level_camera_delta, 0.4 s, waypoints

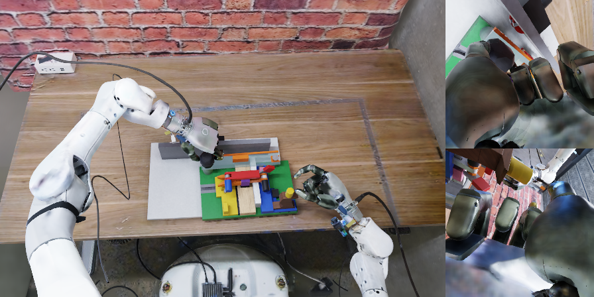R 205 930 402, -87 -49 -5, 6 0 -100, 29, tips 41 -141 240, 43 -179 240, 32 -140 150, 53 -143 142, 67 -149 120. L -52 1006 526, 2 100 -2, 99 -2 11, 40, tips -9 142 240, -9 195 238, 4 149 142, 22 154 132, 41 162 118. Camera 1123, 0 88 48, 100 0 0

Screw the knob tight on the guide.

R500500500500500500502t500499500i500500500 L496500506500517502460t500499500i500499500r500500500l500500500
